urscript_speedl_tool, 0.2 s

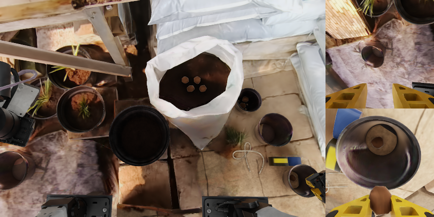R 489 725 -95, -8 99 -6, 45 -1 -90, 16. L -354 491 67, -40 92 7, 88 40 -25, 25. Camera 881, -1 97 22, 100 1 0

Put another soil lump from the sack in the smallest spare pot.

speedl(in_tool([0.051, 0.005, 0.130, -0.03, 0.15, 0.01]), a=5) # right
rq_move(222) # right
speedl(in_tool([0.000, 0.000, 0.000, 0.00, 0.00, 0.00]), a=5) # left
rq_move(184) # left
